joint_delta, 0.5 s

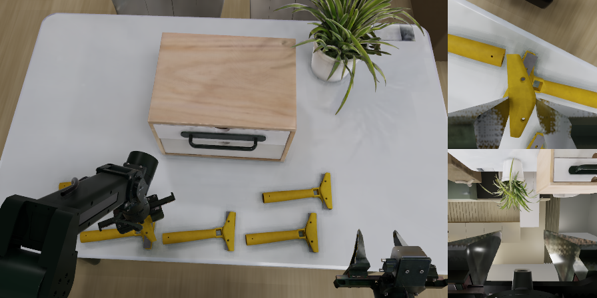R joints -10 21 6 3 -10 -3, 264 -276 325, 97 0 -25, 0 100 1, 59. L joints -13 126 70 -36 -2 -37, 334 184 93, -8 4 -100, -39 92 7, 29. Camera 154 -14 969, 39 1 -92, 1 -100 -1

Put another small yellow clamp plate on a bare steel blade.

R500500500500500500501 L485575483604469739489
